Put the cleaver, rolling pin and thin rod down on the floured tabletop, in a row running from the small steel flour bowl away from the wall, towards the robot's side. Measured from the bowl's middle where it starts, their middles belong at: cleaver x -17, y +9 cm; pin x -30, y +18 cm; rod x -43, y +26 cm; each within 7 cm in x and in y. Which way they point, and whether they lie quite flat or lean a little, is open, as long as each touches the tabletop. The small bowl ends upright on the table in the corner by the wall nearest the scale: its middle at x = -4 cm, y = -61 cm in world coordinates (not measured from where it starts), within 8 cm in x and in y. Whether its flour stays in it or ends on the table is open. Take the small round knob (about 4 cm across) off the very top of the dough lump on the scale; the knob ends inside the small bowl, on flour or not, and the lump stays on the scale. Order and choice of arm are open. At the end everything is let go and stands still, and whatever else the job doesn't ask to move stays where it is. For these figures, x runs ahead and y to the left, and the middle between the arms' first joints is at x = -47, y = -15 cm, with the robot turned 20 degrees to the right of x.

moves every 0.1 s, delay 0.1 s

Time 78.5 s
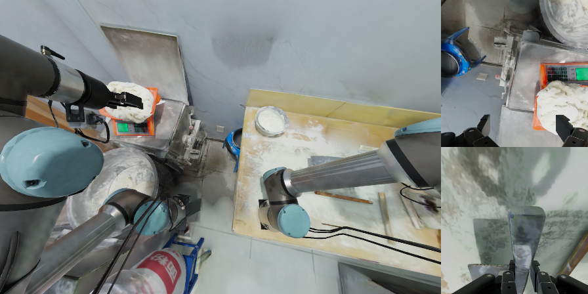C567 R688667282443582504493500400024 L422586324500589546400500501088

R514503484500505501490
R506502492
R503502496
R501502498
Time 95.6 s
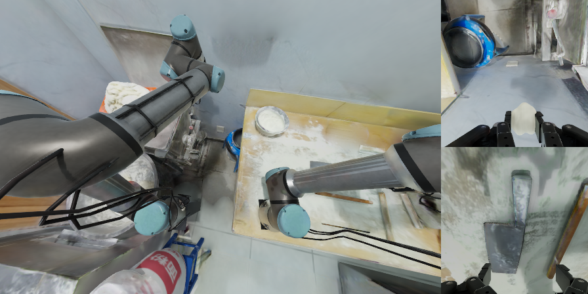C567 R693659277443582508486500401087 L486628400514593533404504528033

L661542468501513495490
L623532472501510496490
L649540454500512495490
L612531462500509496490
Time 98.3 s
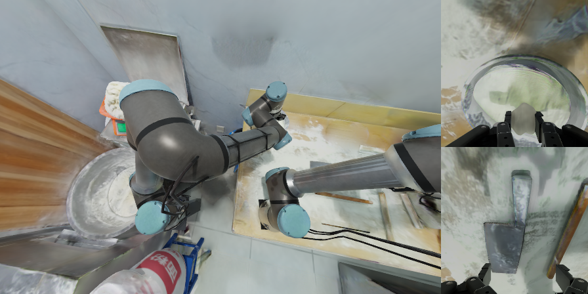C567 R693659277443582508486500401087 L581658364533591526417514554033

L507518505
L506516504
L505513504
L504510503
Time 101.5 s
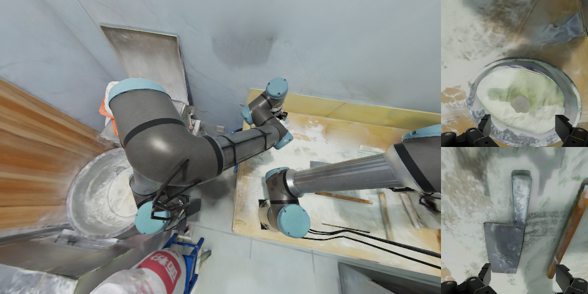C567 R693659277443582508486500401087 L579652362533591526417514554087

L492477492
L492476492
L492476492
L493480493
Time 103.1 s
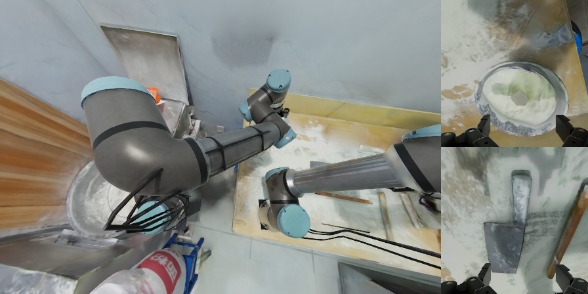C567 R693659277443582508486500401087 L576643359533591526417514554087

hold
hold
hold
hold
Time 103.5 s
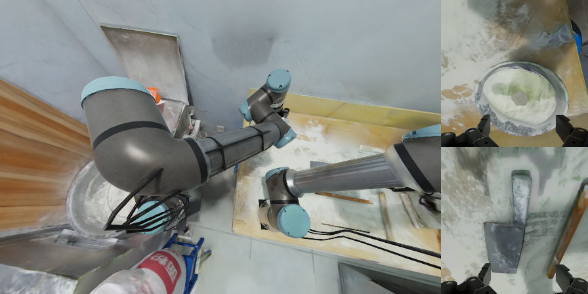C567 R693659277443582508486500401087 L576643359533591526417514554087

hold
hold
hold
hold
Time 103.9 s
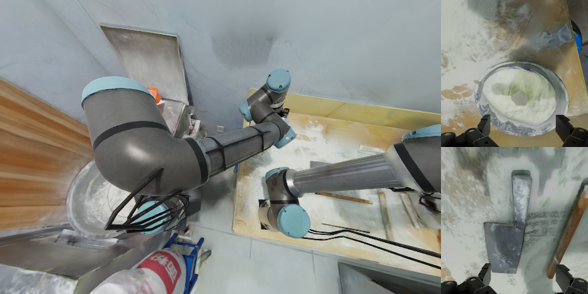C567 R693659277443582508486500401087 L576643359533591526417514554087

done
